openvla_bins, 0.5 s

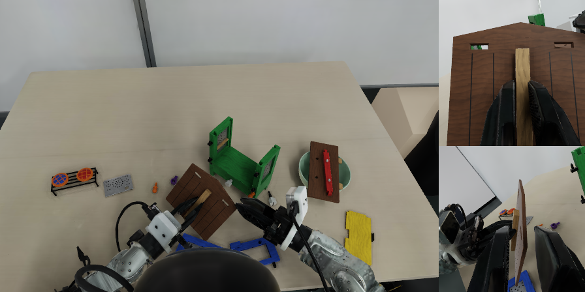R 45 115 560, -83 -46 31, 45 -23 86, 21. L -45 119 595, 69 -60 39, 70 68 -20, 12. Camera 671, 2 -63 -78

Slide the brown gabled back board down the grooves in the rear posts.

128 128 128 128 128 128 62 128 128 128 128 128 127 0
